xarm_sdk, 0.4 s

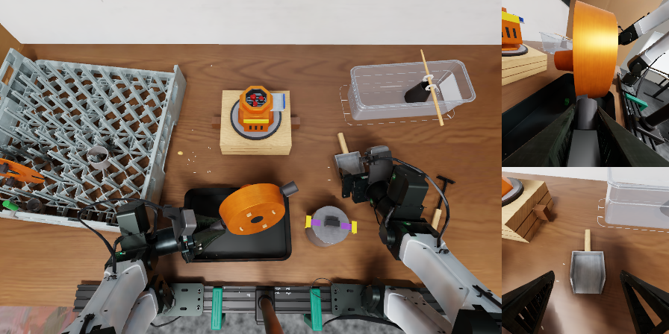R 313 -236 69, 77 16 -62, 20 -98 0, 89. L 158 112 99, 28 -95 -14, -90 -31 30, 24. Camera 64 35 789, 33 1 -94, 1 -100 0
right.set_servo_cartesian([312.8, -235.9, 68.7, 179.9, -51.7, 11.6])
right.set_gripper_position(844)
left.set_servo_cartesian([157.9, 112.1, 98.9, 115.6, -70.7, -7.9])
left.set_gripper_position(231)

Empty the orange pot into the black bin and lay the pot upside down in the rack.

right.set_servo_cartesian([312.8, -235.9, 68.8, 180.1, -51.8, 11.4])
right.set_gripper_position(849)
left.set_servo_cartesian([160.9, 112.8, 101.6, 100.3, -40.8, 9.4])
left.set_gripper_position(0)
